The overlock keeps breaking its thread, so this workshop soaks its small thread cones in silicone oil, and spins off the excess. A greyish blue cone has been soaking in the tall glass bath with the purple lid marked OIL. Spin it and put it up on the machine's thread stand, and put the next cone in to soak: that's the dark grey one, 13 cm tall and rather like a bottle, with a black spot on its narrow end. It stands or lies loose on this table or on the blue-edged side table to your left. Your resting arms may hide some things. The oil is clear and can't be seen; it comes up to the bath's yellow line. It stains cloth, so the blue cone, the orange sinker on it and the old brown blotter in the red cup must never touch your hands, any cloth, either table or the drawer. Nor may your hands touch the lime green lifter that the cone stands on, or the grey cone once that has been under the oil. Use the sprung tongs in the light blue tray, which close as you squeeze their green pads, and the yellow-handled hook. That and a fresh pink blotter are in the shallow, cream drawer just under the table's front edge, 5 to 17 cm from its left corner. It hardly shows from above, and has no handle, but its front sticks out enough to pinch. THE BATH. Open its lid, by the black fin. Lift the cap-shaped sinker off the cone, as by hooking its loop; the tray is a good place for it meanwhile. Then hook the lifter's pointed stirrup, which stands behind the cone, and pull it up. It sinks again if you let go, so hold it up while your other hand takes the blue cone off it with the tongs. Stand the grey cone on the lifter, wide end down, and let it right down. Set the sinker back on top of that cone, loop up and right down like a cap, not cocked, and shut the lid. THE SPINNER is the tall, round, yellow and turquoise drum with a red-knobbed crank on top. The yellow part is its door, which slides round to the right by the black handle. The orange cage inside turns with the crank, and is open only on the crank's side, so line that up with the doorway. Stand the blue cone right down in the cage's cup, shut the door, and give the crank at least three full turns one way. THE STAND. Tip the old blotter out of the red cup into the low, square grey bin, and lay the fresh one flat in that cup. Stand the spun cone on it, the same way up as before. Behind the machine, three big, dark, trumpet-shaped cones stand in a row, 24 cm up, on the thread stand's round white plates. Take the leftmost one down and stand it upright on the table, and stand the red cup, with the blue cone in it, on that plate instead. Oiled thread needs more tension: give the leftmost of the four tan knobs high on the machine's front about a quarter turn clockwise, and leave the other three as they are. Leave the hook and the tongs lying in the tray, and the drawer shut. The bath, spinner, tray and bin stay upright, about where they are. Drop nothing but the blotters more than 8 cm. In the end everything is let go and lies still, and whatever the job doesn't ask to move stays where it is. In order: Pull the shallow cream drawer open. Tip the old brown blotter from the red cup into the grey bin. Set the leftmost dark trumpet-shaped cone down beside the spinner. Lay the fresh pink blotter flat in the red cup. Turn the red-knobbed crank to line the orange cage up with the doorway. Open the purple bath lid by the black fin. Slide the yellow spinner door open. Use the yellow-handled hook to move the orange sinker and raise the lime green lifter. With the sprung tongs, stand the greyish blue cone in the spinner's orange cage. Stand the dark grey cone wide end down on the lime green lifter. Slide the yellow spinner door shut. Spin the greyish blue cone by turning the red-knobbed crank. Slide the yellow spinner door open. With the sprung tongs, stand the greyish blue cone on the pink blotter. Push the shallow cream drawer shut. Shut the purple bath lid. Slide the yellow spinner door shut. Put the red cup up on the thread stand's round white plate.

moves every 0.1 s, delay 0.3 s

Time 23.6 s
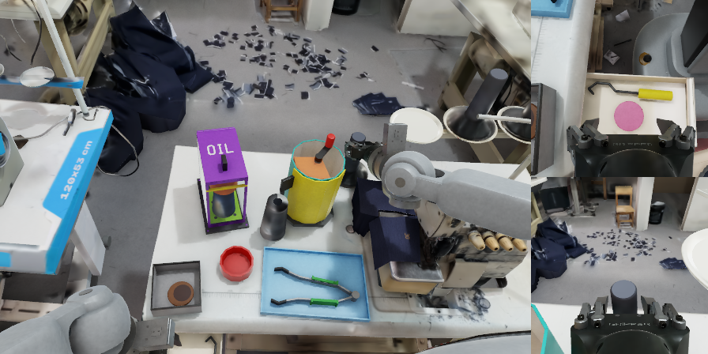C551 R572684429494556582600500507050e647615316 L473721299531595503504501400087e412596232

hold
hold
hold
hold
hold
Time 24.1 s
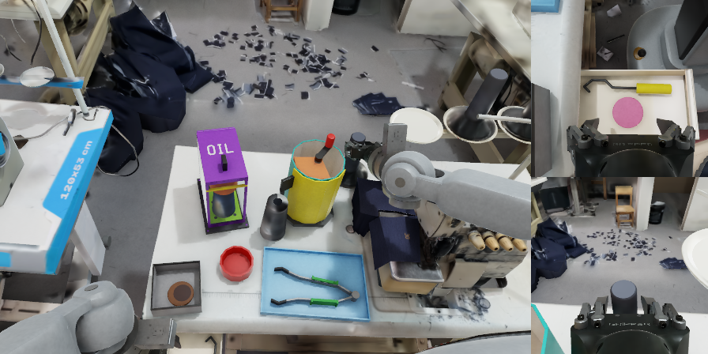C551 R572684429494556582600500507050e647615316 L472723298530595500500500400087e413600233

hold
hold
hold
R500500500500500500514 L503509500500500500481
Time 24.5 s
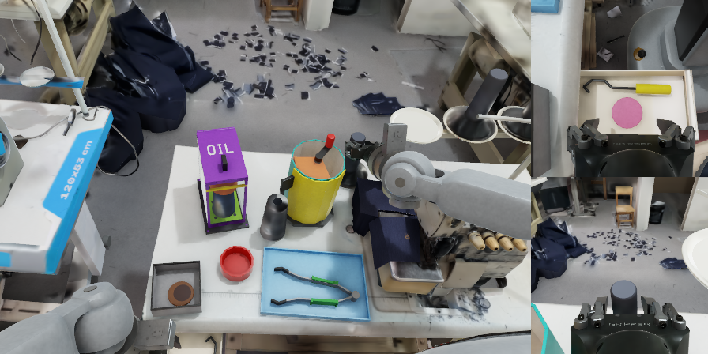C551 R571684429494556582600500507050e647615316 L472723298531595501501500400087e413599233

R500500500500500500512 L506518500500500500481
R500500499500500500510 L508520498499500499486
L506518499
R503496493 L503513500
R505492486 L503510498
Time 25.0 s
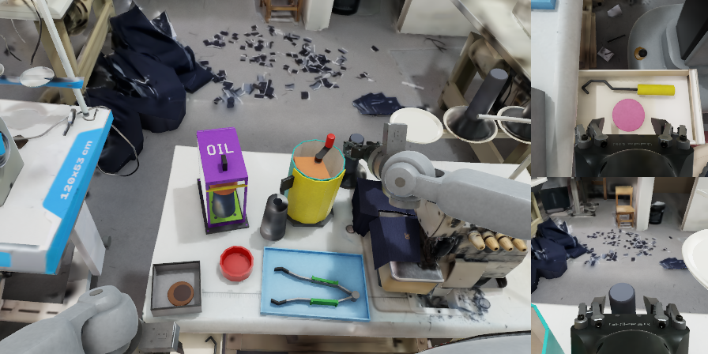C551 R571684429494556582600500507059e647615316 L474727299531595501500501400071e414603233

R504490482 L502505499
R503489480 L501502499
R504487478
R505486477
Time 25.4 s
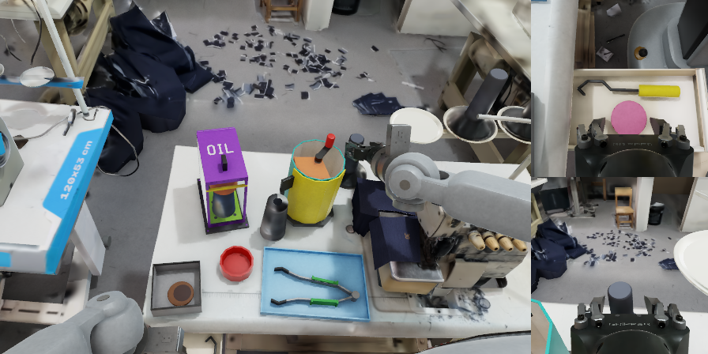C551 R572681426495556583600500507060e650614314 L475732299531595501500500400069e416608233

R503484475
R501483472e515502485
R499482471e513503484
R498482470
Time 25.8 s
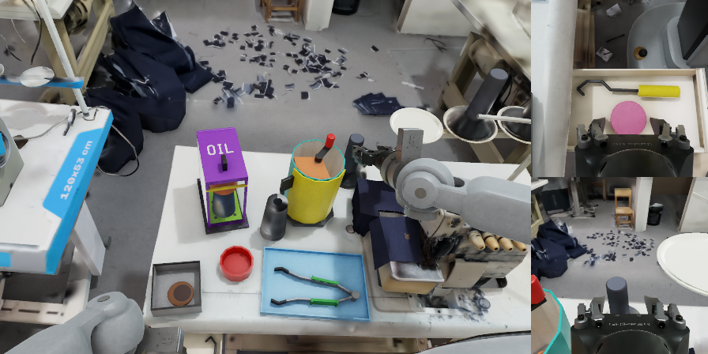C551 R575676417495556583600499507060e656612311 L475732298531595500500500400069e416609233

R498481471
R498482470
R499490482
R498497493
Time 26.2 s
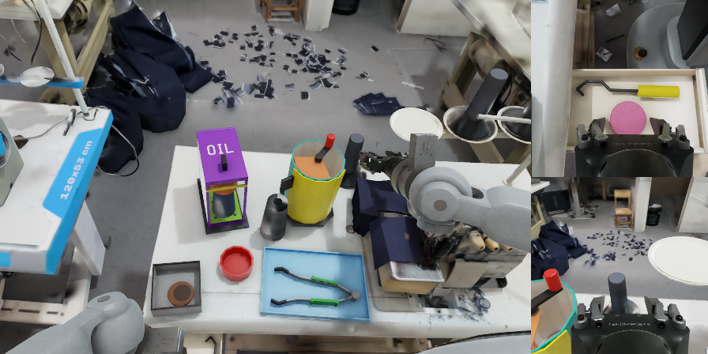C551 R575668406495556583600499507060e661612306 L475732298531595500500500400069e417609233

hold
hold
hold
hold
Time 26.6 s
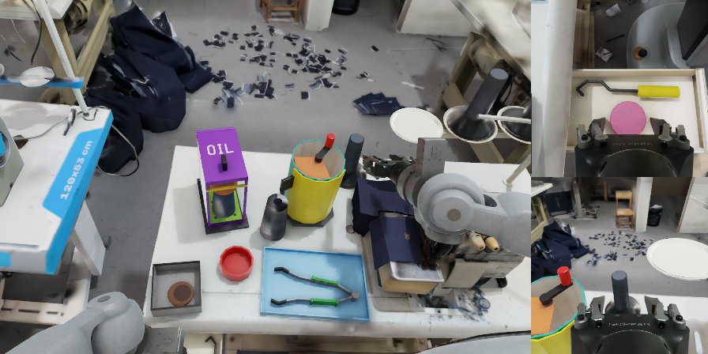C551 R574664400494556583600500507060e663611304 L475732298531595500500500400069e417609233

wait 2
R501487497500500500460 L500500500500500500481
R501474494500500500460 L500500500500500500481
R494464496502493495460 L500500501500500500487
R488464497501486490467 L500499500500500501495
R482476501501479484479 L500499500500500501495
R477487506502473479492e501476513 L500499499500500500495
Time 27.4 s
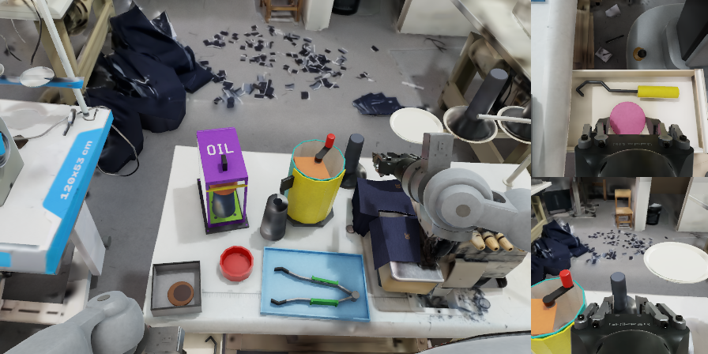C551 R575659398494557582600498509026e665609304 L475732298531595500500500400056e417609233

R478497509501472477500 L501486499500500500505
R480498512501472478500 L500473499
R479497513501471478500 L502456500
R480498514502471478500e487432530 L504446499500499499500
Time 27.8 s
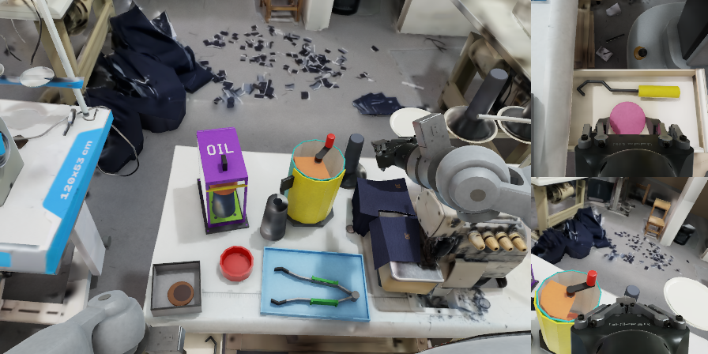C551 R566651398481559578587473541000e666599308 L475731298531595500501500400056e416607233

R482496517503471478500 L518449510501486499500
R483498517502471478500 L530458519501475500500
R483500517502471477500 L531472515500478499500
R482500518502471477500e458442524 L525484514501483499500
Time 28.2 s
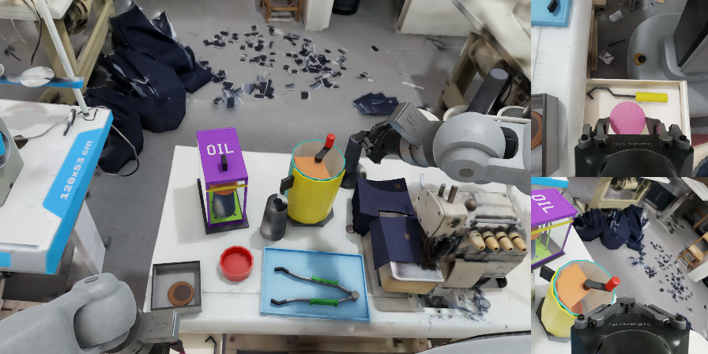C551 R556652401468566568549450571000e662580318 L475714300531595502507500400056e411595234

R482501518503471477500e451446522 L519491515500484499500
R485500519504471477500 L518491518500484499500
R487506516503475479500 L505495520501484501500e491462552
R494504512502488488500 L505498510498488503500e496471544
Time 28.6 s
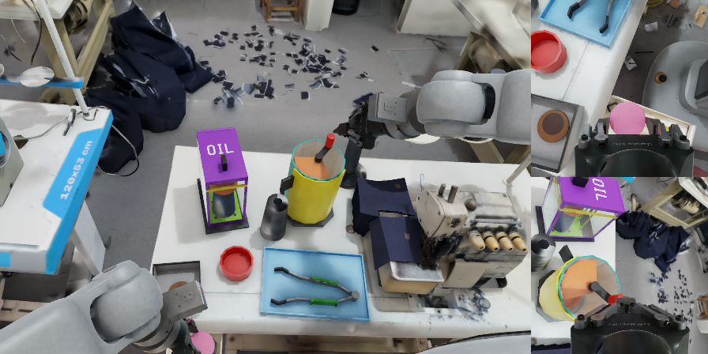C551 R547653406463576554496441581000e648559327 L486704307530595512538500408056e412596234

R494507510502488489500 L503498515498486503500e500474549
R496519506501490492500 L507497536498474503500e506483562
R497528506501495496500 L511497557498463503500e513499569
R502522502 L508499571498458504500e520512570
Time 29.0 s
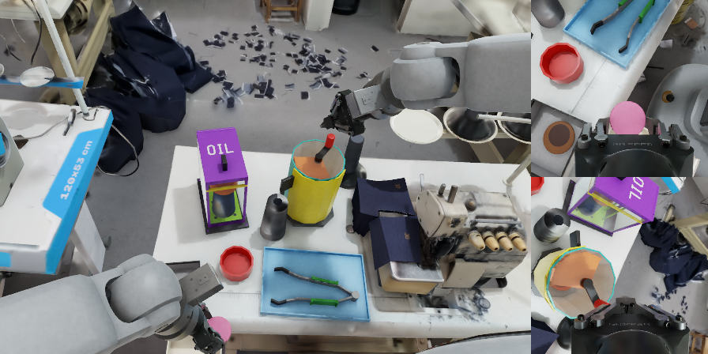C551 R542655410467582546459444572000e632549332 L491702313530594517552499414056e409587250

R501509500e502510502 L506501577498456505500e525520567
R500499502e504507500 L506502577498455504500e531526563
L507501574499456502500e534528557
L502500546500475501500e521516532
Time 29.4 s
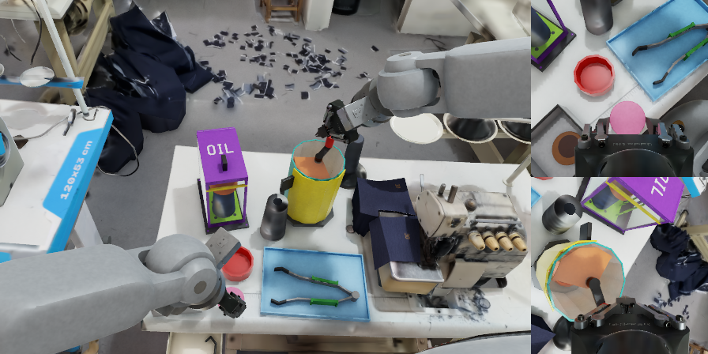C551 R540663411468584544451446568000e627552335 L497701331521594526581498442056e413588269

L497500515500494501500
L496503499
L499501498
L499501498
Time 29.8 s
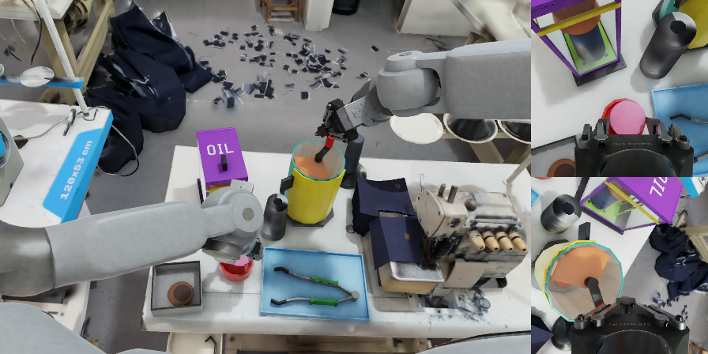C551 R540663412468584544451445568000e628553335 L499701354507595531599499483056e422596287

L499501498
hold
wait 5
R506500499 L500508500
R511500498 L500515500
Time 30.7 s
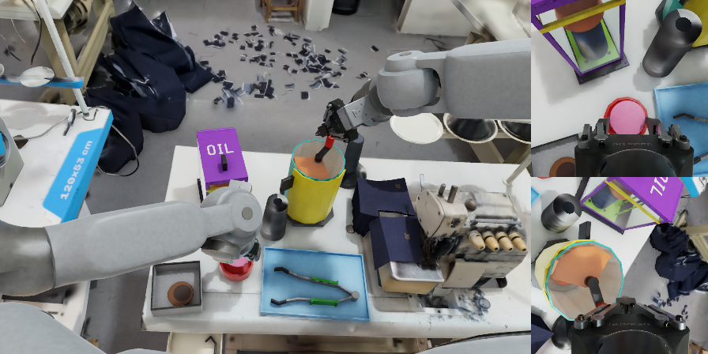C551 R541663412468584544451446568000e629553335 L499701354506595530599499484056e422596287

R520500492 L500517499
R524500488 L500514499
R523501476 L500508500
R518500465 L500504500e502494506
R504501463e521501490 L501502501e501492507
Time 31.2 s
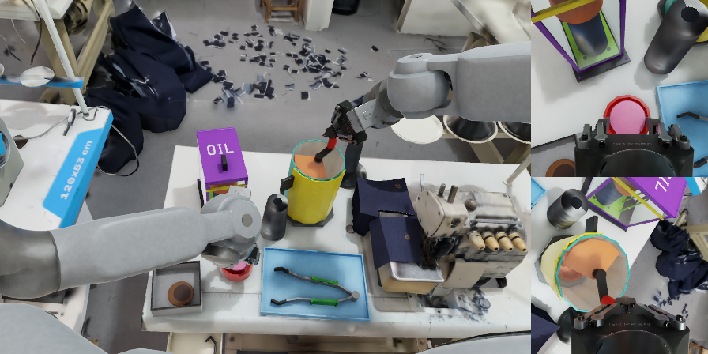C551 R546663410468584544451445568000e633552333 L498706353506595531599499483056e423597288

R494501467e512504495 L501500502
R486501474
R486501481
R489500489
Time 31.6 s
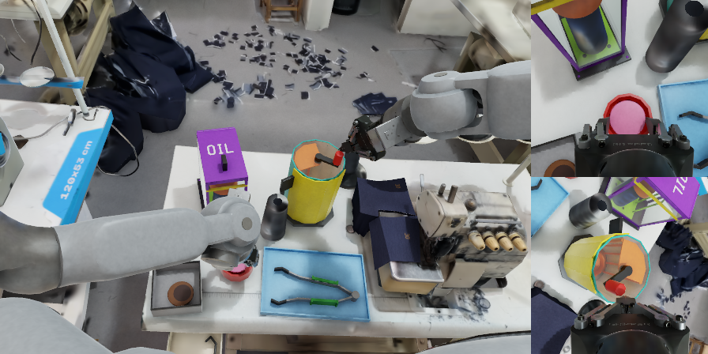C551 R552663399469584545451445568000e642551329 L498707353506595530599499483056e423596289

R491500492 Le501493506
R495501496 Le501493505
R496501497
R498501498
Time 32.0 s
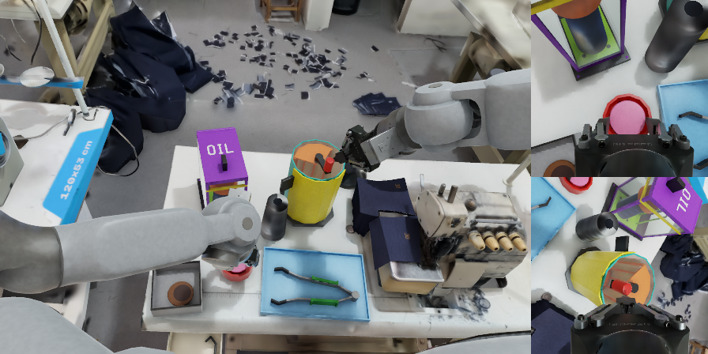C551 R548663393469584544451446568000e642551329 L499707353506595530599499484056e423596289

R498500499
R498500499
hold
hold
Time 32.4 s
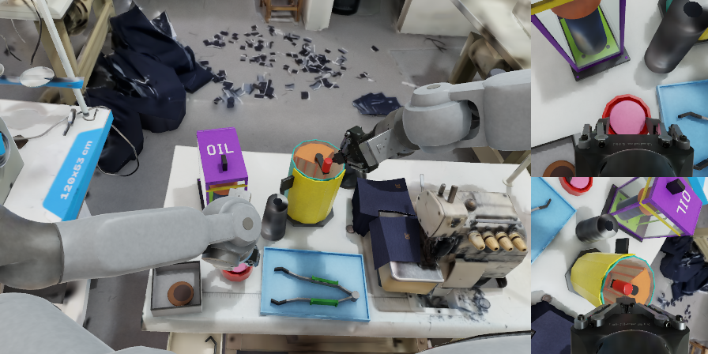C551 R548663392468584544451446568000e642551329 L499707353506595530599499483056e423595290

hold
hold
L500500500500500500514
L500500500500500500508
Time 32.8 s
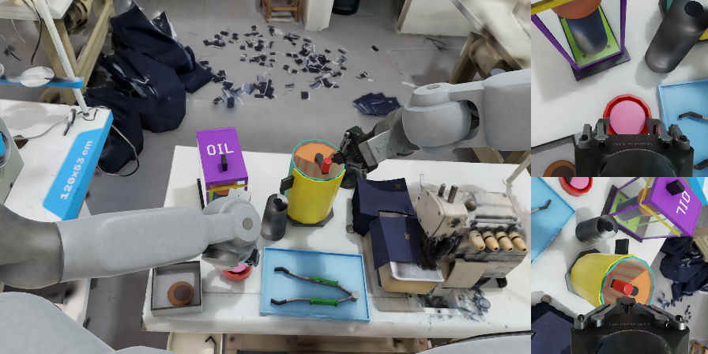C551 R547663392468584544451445568000e641551329 L498707353506595530599499484056e423595291

L500500500500500500505
hold
L500486500
L500473501e495485499
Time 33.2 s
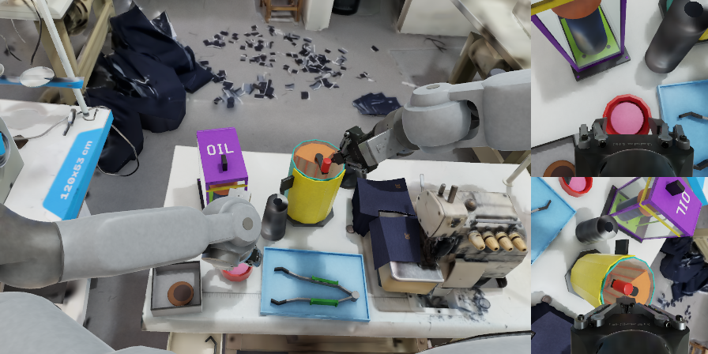C551 R547663392468584544451446568000e641551329 L498707353506595530599499484064e423594291

L498456512506496500500e492483495
L495449520511492501500
L496445526515489500500
L496443531517487499500
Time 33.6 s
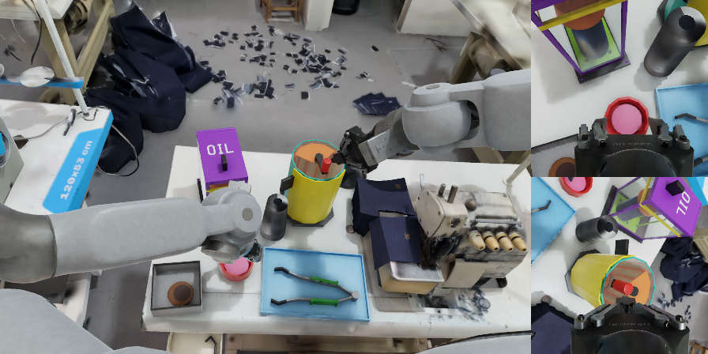C551 R547663392468584544451446568000e641551329 L498700355505595532599500485064e422591290

L494443532517487500500
L493443533518487500500e501505500
L494443533518486500500e504508504
L495446530516486500500
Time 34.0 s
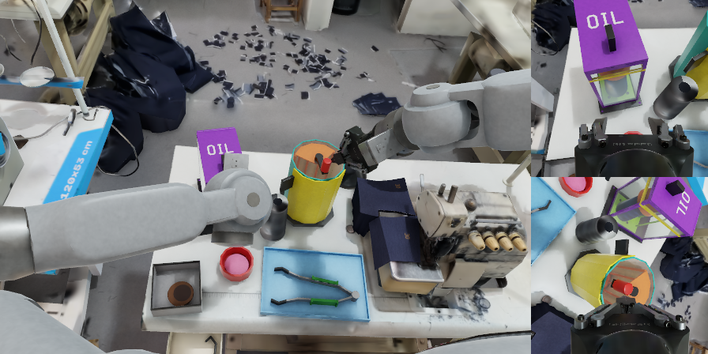C551 R547663392468584544451446568000e641551329 L494678366496586551600502504064e420587288

L500468518510493500500
L501489505503498500500
L500500498
hold
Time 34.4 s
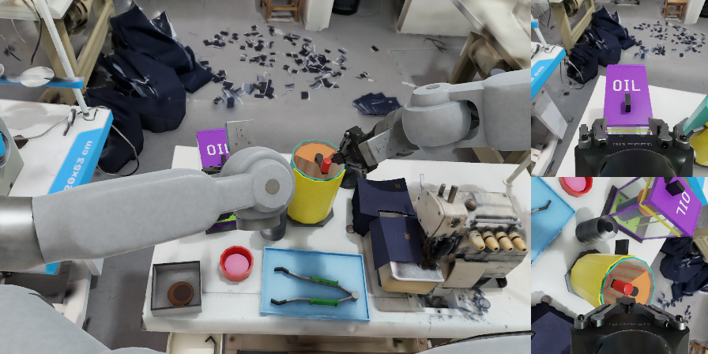C551 R547663392468584544451446568000e641551329 L491657379484571568597500523064e422588290

hold
hold
L499505505500500500464
L498511511500501500464
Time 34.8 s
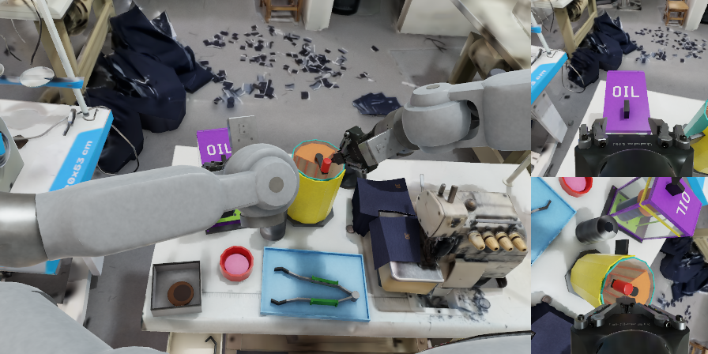C551 R547663392468584544451446568000e641551329 L491655380483571569597500524064e422588291

L495516514500500500474
L494518513500499500492
L495517514
L494517514
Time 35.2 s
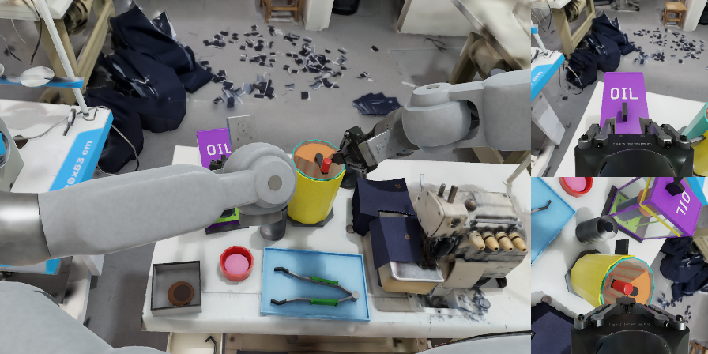C551 R547663392468584544451446568000e641551329 L491657383484570569597499523033e423589292

L495511508
L497506502
L500502500
hold
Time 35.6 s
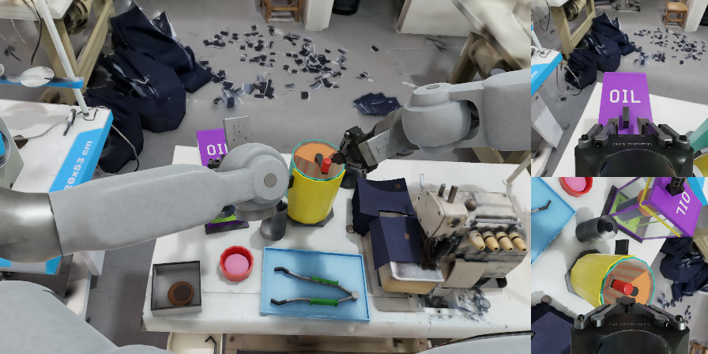C551 R547663392468584544451446568000e641551329 L489663388484570570597499524029e424591293

L499502500
L499502500
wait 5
L500500500500500500478
L500500500500500500478
L500500500500500500486
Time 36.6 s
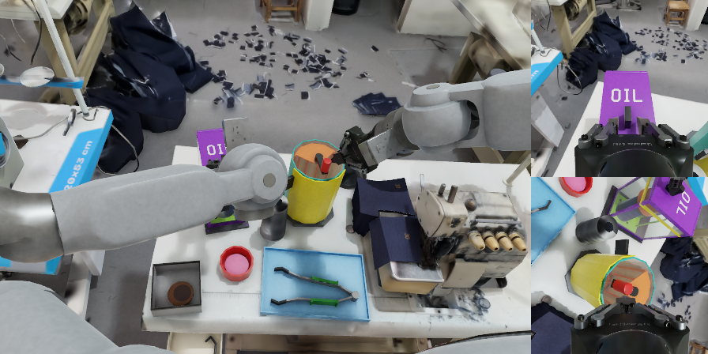C551 R547663392468584544451446568000e641551329 L489664388483570569597499524029e424591293

hold
hold
hold
L499489502
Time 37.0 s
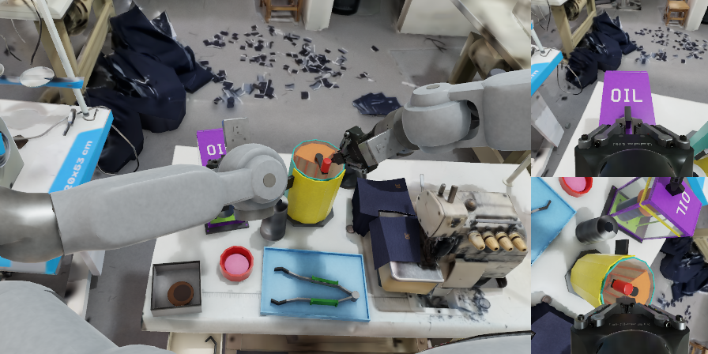C551 R547663392468584544451446568000e641551329 L489664388483570569597499524010e424591293

L499478505
L498470510
L497467512
L498477510
L499488506
L499496502
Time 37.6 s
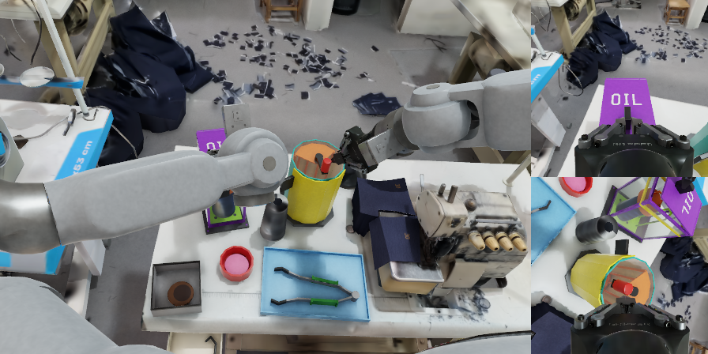C551 R547663392468584544451446568000e641551329 L489658390484571568597500524010e424589293

L499496502
L500496502
L500496502
L500497502
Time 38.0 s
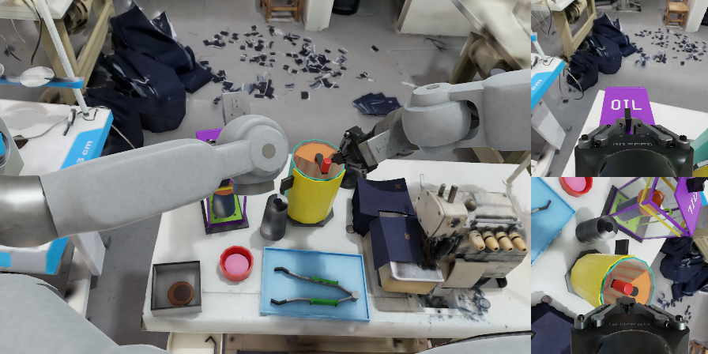C551 R547663392468584544451446568000e641551329 L488654391483571569597499524010e424587294

hold
hold
hold
hold
L500500500500500500521
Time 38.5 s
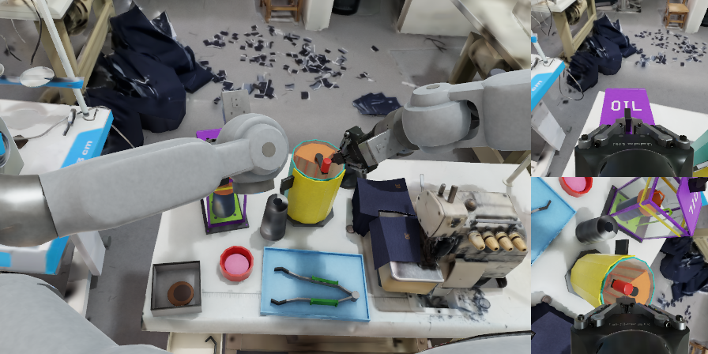C551 R547663392468584544451446568000e641551329 L488653392483570569597499524010e423587294

L500500499500500500521
L503495486506500501516
L506491472512500503500
L513500454520502505500
L516504447527502507500
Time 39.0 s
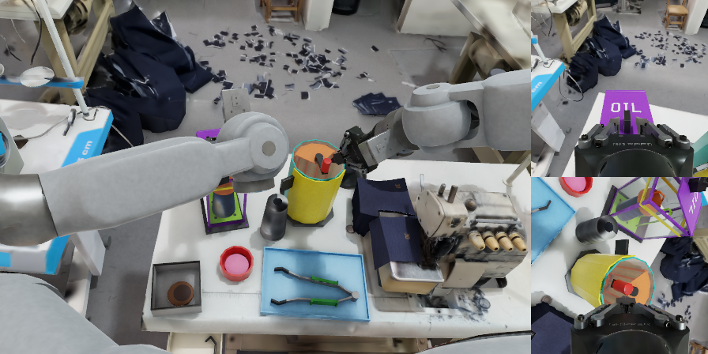C551 R547663392468584544451446568000e641551329 L488651392483568571597499525028e423588293

L512531461527502507500
L508546486529502507500e521566488
L493533514516500506500e512547485
L485513532503498503500e503519489
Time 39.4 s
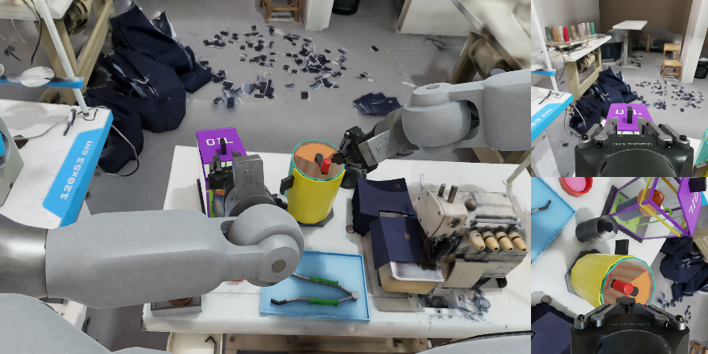C551 R547663392468584544451446568000e641551329 L491647380478536590597498524030e423595289

L486472539
L490460529
L492458531
L494463535e498497499
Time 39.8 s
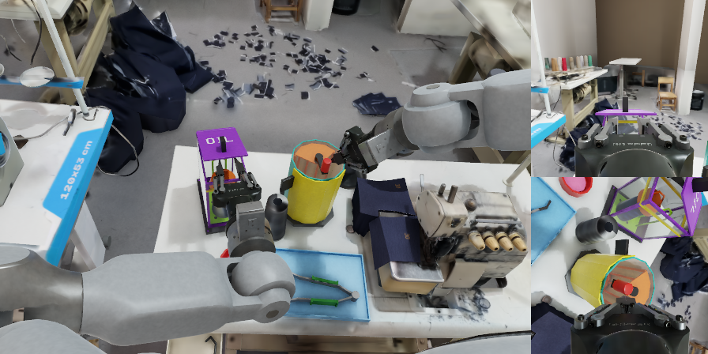C551 R547663392468584544451445568000e641551329 L490654386477518596597499523030e427608286

L490471542e501503500
L486481544
L487490543
L488494541
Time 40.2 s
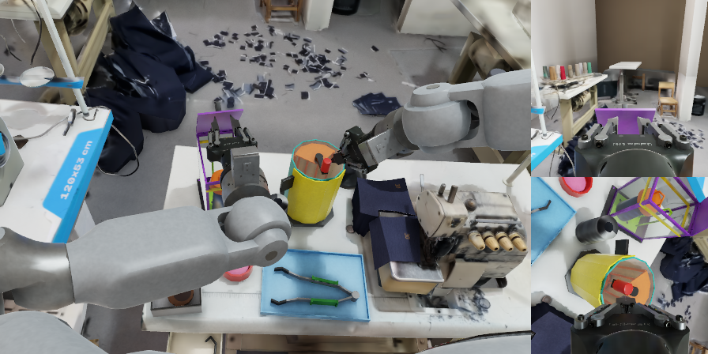C551 R547663392468584544451446568000e641551329 L487638401478517596597499523030e425604288

L489502534e509508507
L490504530e509510505
L493507515
L496505504
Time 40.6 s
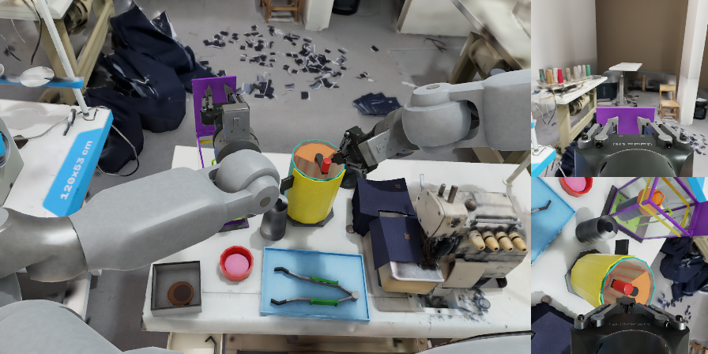C551 R547663392468584544451446568000e641551329 L483633418478517596597499523030e428604291

L500504499
L500504499
L500504499
L500504499
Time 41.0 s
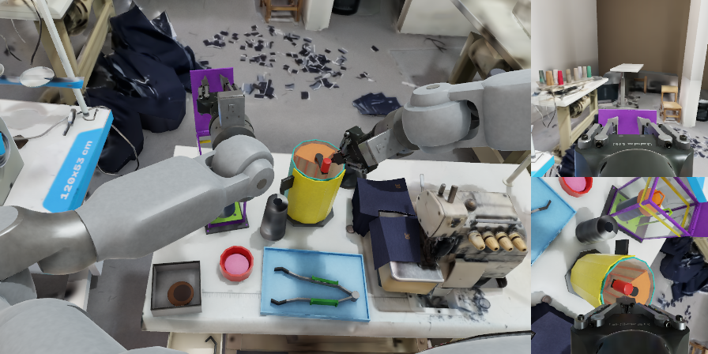C551 R547663392468584544451446568000e641551329 L480633423477516596597499524030e430606293

L500504499
L501502499
hold
hold
hold
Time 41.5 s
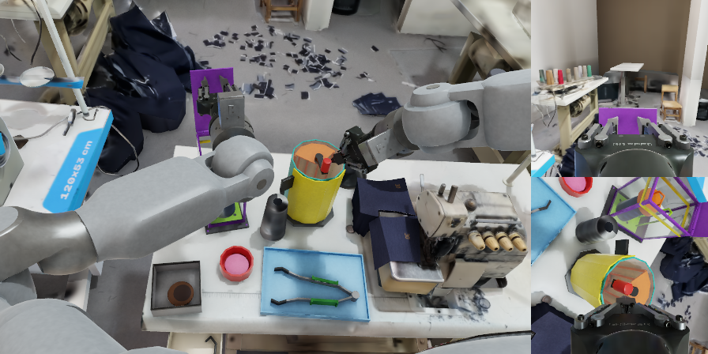C551 R547663392468584544451445568000e641551329 L480634423477517596597499524030e429606292

R503494501 L503501486
R505488502 L506501473
R504478501 L510506456498501500500
R501471499499500499500 L511511446496502499500
R485475499497500497500 L509523442492504498500e483506467
R470482501495500495500 L505531444489505497500e483504463
